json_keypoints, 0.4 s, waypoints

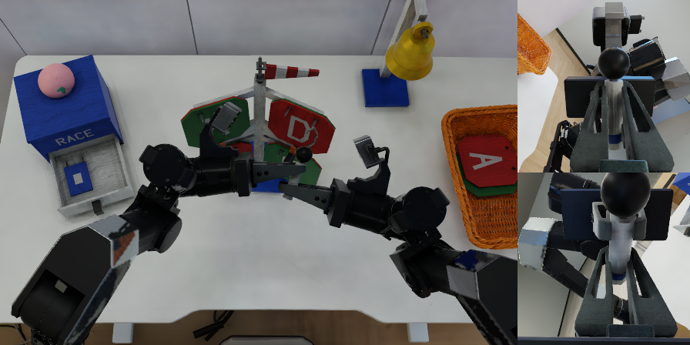R 297 -22 313, 27 96 9, 51 -6 -86, 14. L 322 -31 327, 4 -99 10, -50 7 86, 14. Camera 39 25 1035, 36 0 -93, -1 -100 0
{"right": {"points": [265.1, -137.1, 301.9, 288.9, -21.0, 327.2, 306.0, -23.0, 298.3]}, "left": {"points": [316.5, 88.0, 314.9, 313.3, -30.1, 341.8, 330.3, -32.4, 312.7]}}

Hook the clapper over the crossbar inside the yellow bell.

{"right": {"points": [265.3, -137.0, 301.7, 292.4, -21.4, 321.3, 302.6, -22.6, 304.1]}, "left": {"points": [316.5, 88.1, 315.2, 307.8, -29.3, 351.5, 335.9, -33.0, 303.7]}}
